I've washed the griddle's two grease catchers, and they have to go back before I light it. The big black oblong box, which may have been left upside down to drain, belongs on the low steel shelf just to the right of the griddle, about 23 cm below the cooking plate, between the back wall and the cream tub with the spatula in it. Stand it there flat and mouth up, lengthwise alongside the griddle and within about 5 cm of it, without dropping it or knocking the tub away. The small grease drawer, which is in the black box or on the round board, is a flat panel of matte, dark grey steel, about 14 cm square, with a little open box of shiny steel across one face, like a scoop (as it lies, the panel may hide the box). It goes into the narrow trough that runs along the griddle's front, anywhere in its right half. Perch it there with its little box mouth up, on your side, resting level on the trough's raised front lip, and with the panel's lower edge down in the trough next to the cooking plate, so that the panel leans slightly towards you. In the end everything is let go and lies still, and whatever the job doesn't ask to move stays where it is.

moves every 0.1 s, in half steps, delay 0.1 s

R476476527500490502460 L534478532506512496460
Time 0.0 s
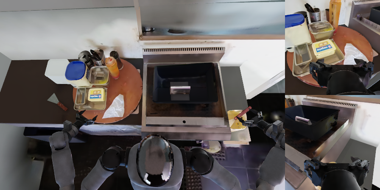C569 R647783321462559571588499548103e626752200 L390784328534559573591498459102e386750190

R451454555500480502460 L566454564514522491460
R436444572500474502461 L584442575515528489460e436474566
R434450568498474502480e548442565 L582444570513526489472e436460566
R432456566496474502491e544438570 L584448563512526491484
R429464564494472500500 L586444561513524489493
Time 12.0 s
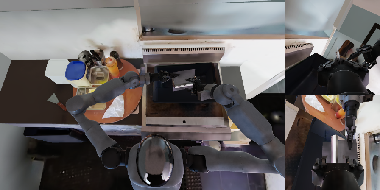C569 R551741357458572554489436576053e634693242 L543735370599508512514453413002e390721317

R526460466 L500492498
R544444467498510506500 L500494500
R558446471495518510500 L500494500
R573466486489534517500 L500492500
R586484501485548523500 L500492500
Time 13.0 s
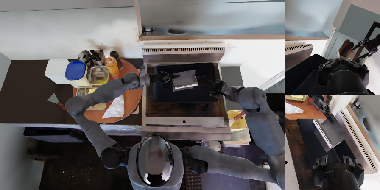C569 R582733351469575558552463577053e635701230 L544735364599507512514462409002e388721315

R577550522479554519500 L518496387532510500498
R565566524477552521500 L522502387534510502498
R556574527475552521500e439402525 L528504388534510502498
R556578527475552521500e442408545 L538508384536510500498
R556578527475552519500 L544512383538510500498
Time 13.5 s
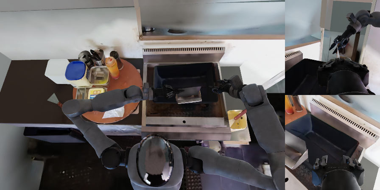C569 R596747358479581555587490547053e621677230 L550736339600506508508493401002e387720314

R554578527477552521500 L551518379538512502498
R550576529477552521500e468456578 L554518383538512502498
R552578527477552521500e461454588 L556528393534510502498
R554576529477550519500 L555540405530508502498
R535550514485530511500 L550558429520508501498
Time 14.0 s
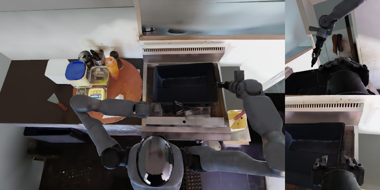C569 R607765366485587547599516502054e613666245 L564743313600507503501527404002e399720323

R516518503494508502500e462470536 L545572451514506501498
Re451462525 L543578476510502501498
R508502496 L543578480506502500498
R504504496 L524546491
Re486492507 L506514498e514498505
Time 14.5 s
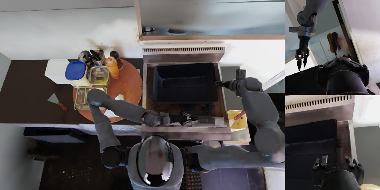C569 R608767367486588546599517498054e606661253 L573761305600508500497534406002e414725332

Re486492507 L500494502e504486500
R502504498
R502504498
L500496500
L500496500
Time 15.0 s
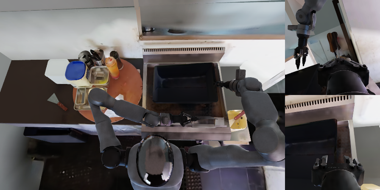C569 R608767367486588546599517498054e605660255 L573760305600507500497534406002e416725332

hold
hold
R497524510 L502516498
R493546522 L502536496
R487562525e482498567 L502550496
R487560527e474498572 L502548496e523498509
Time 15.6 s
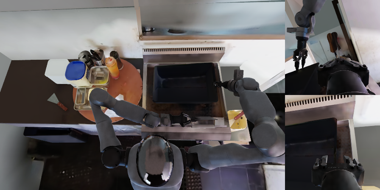C569 R607774371485587547598518498054e606662261 L574766304600507500497535406002e417727333

R493560522 L500536498e524484507
R493556522 L500528498
R493542520 L500520502
R495534514e492508537 L500520500
R496516508e489500523 L500514498e512488503
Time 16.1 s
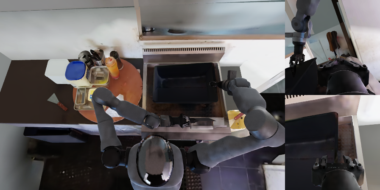C569 R606786376485588546598518498054e604664272 L574772304600507500497535406002e421727334

R500508500 L500506498e512484503
R500500500 L500504498
hold
hold
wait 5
R500500502500502498460 L500502500500500500539
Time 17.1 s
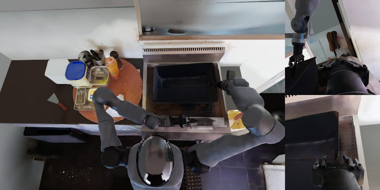C569 R605787376486588546598517498054e603664275 L574773304600506500498535406002e422725334

R498500502500502496460 L498500500500500498539
R496502500500500498460 L500500502500500498531
R496502500500498500476 L500502504500500500512e504492502
R498502500500498500490 L472498504e477480491
L444494501
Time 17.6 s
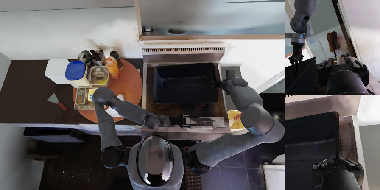C569 R606787376488588546599515497003e602663275 L572772304600505499498535406039e419723333

L430492500500498504500
L430486496498500508500
R498466494498502506498e487486485 L442476495499500520500
R497430490499502510498e482476465 L454470497502500532500
R509398489505512520498 L463458492504502534500
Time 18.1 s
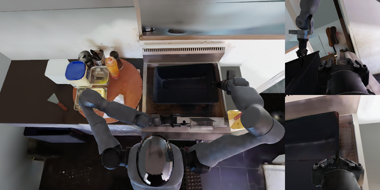C569 R605783374485589543598519496003e601662271 L556769305598521500494532406039e405710324

R523386487510522528498 L464458494504502534500
R557416475509534526498 L466460496504502534500
R582444467509542520498e497486440 L466460500504502534500e475430441
R606476456507546514498e495490452 L466462502504502534500e483438445
R614488454507546510498 L468460506504500534500
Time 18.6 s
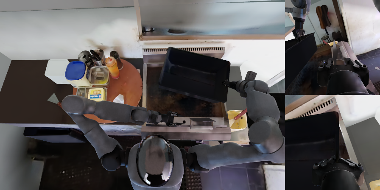C569 R620766366484583553588537469003e604660254 L547762303586551499482528406039e398689311

R618492455506546508498 L484470507503498518500
R614492458507546510498 L498484506
R614492458509546510498e667662302
R602484468515544513498e692776287
R585474485517544513498e654832345
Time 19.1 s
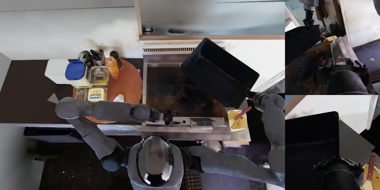C569 R651769351503583556567540438003e620679232 L545758304582558500480528406039e398683305

R587478487515550511498e605818416
R576482492513554509498e566754466
R572484496510558507498e540680494
R556486499510560507498e523608511
R540488500510552505498
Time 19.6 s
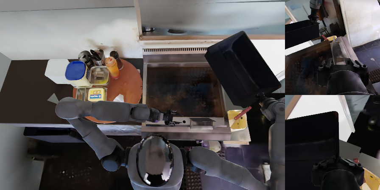C569 R670769345525580554533546417003e636720216 L545758304582558500480528406039e398683305

R534496494506544502498
R536502492502544500498
R532512494498544500498
R528518500496542500498
R509548516480526499498
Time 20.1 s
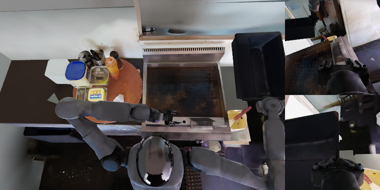C569 R679774342544581538496544410003e639726223 L545758304582558500480528406039e398683305

R494576528466512500498
R486554529478502501498
R495510518
R510484505
R508486506
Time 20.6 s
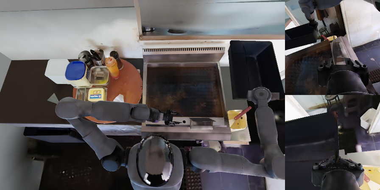C569 R678785345546586522492529405004e642731237 L545758304582558500480528406039e398683305

R506486506
R504486506
R504486506
R504486506
R504486506
R504486506
R504490504
R502496502
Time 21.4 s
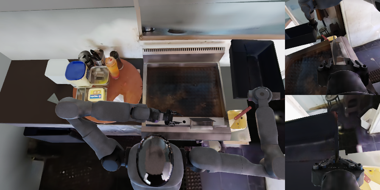C569 R678783345546586523492530405004e642731237 L545758304582558500480528406039e398683305

hold
hold
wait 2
R498536506492496500497
R497572510482494503497
R493602510476494503497
